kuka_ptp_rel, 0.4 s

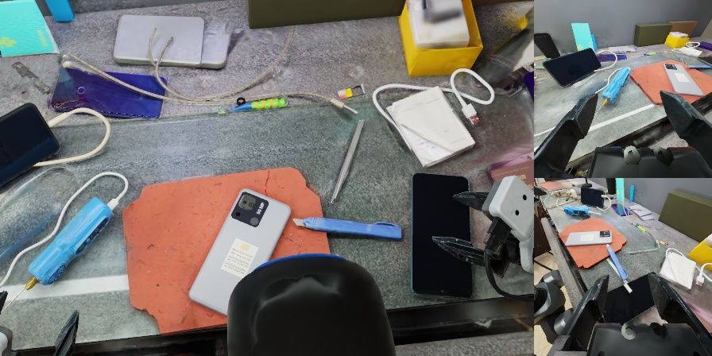R joints 16 -54 -44 -35 42 44 65, 216 -200 115, 54 69 -49, 79 -61 2, 53. L joints 17 20 75 -40 -20 47 -84, 165 281 97, 89 -37 -27, -38 -93 1, 82. Camera -68 46 882, 42 -5 -90, -11 -99 0

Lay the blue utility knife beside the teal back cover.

R: PTP_REL {A1 -27.22, A2 -5.55, A3 36.38, A4 13.47, A5 -9.83, A6 -6.56, A7 2.32}
R: GRIP(34.3)
